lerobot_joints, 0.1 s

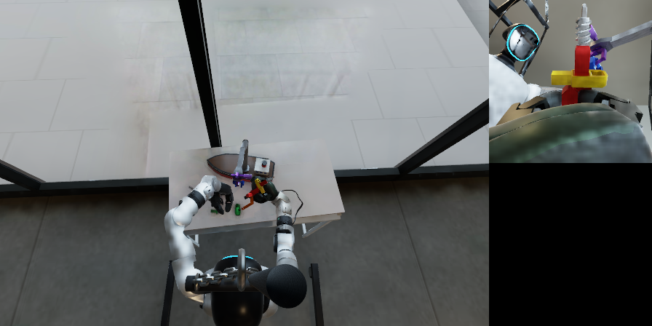R joints -43 -11 -12 55 34 9 69, 316 -62 215, -41 47 78, 87 45 18, 16, tips -28 74 131, -23 91 128, -57 44 58. L joints -95 37 -109 30 -51 13 -48, 262 54 148, -90 -23 -36, 43 -51 -74, 25, tips 23 61 121, 23 89 125, 50 34 46. Camera 26 -8 1100, 42 -2 -91, -2 -100 1
{"right_j1.pos": -43.3, "right_j2.pos": -10.6, "right_j3.pos": -11.8, "right_j4.pos": 54.9, "right_j5.pos": 34.4, "right_j6.pos": 8.9, "right_j7.pos": 69.0, "right_grip.pos": 17, "right_thumb_x.pos": -28.3, "right_thumb_y.pos": 73.7, "right_thumb_z.pos": 130.5, "right_index_x.pos": -23.2, "right_index_y.pos": 91.3, "right_index_z.pos": 127.8, "right_middle_x.pos": -57.2, "right_middle_y.pos": 43.9, "right_middle_z.pos": 57.7, "left_j1.pos": -94.6, "left_j2.pos": 37.1, "left_j3.pos": -109.4, "left_j4.pos": 30.0, "left_j5.pos": -50.8, "left_j6.pos": 13.4, "left_j7.pos": -47.5, "left_grip.pos": 26, "left_thumb_x.pos": 23.0, "left_thumb_y.pos": 60.8, "left_thumb_z.pos": 121.4, "left_index_x.pos": 22.5, "left_index_y.pos": 88.8, "left_index_z.pos": 125.0, "left_middle_x.pos": 49.7, "left_middle_y.pos": 34.2, "left_middle_z.pos": 46.3}

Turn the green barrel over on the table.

{"right_j1.pos": -43.2, "right_j2.pos": -13.3, "right_j3.pos": -14.4, "right_j4.pos": 54.2, "right_j5.pos": 33.8, "right_j6.pos": 1.9, "right_j7.pos": 65.5, "right_grip.pos": 0, "right_thumb_x.pos": -28.3, "right_thumb_y.pos": 74.0, "right_thumb_z.pos": 130.3, "right_index_x.pos": -23.2, "right_index_y.pos": 91.5, "right_index_z.pos": 127.9, "right_middle_x.pos": -57.2, "right_middle_y.pos": 43.9, "right_middle_z.pos": 57.7, "left_j1.pos": -94.8, "left_j2.pos": 38.1, "left_j3.pos": -108.9, "left_j4.pos": 24.1, "left_j5.pos": -46.0, "left_j6.pos": 6.8, "left_j7.pos": -39.9, "left_grip.pos": 37, "left_thumb_x.pos": 23.1, "left_thumb_y.pos": 60.4, "left_thumb_z.pos": 121.5, "left_index_x.pos": 22.8, "left_index_y.pos": 89.6, "left_index_z.pos": 125.2, "left_middle_x.pos": 49.7, "left_middle_y.pos": 34.2, "left_middle_z.pos": 46.3}
